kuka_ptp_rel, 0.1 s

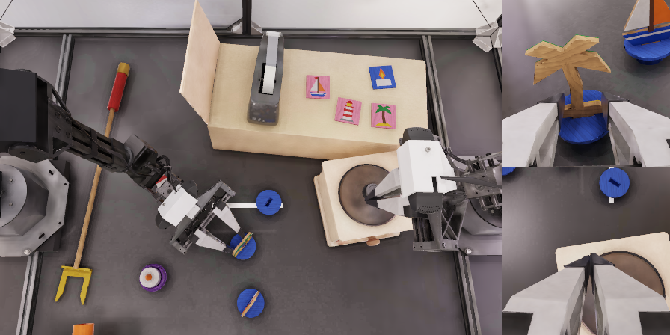R joints 16 -37 40 -13 54 20, -39 -190 251, 0 57 -82, 100 1 1, 0. L joints 9 31 45 51 -64 -1, -76 24 43, -58 -76 -27, -75 64 -19, 27. Camera -161 4 795, 30 -1 -95, 0 -100 1

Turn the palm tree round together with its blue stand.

L: PTP_REL {A1 0.89, A2 -3.05, A3 1.24, A4 1.43, A5 0.79, A6 -1.81}
L: GRIP(28.3)
